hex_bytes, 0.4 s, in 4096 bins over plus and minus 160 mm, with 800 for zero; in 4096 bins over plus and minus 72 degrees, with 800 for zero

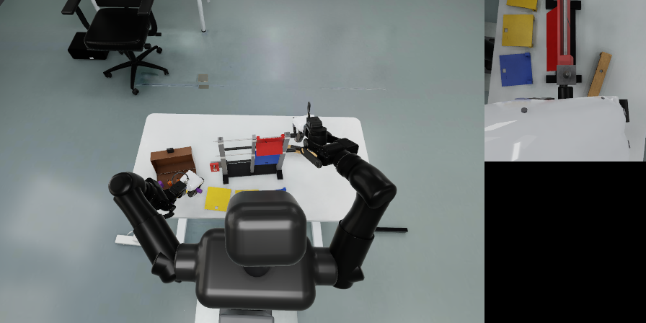R 210 891 591, -33 95 1, -8 -4 100, 17, tips -54 118 196, -56 173 188, -64 128 153, -84 130 144, -104 131 134. L -218 1153 464, 21 97 -12, 48 0 88, 17, tips 38 129 191, 45 178 196, 56 130 159, 76 134 150, 96 137 141. Camera 1190, -1 88 47, 100 1 0

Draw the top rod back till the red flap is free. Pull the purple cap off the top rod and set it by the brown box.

800800800800800800FFF8008008008008008008008008008008008008008008007E37EC8298007F1809FFF800800800800800800800800800800800800800800800
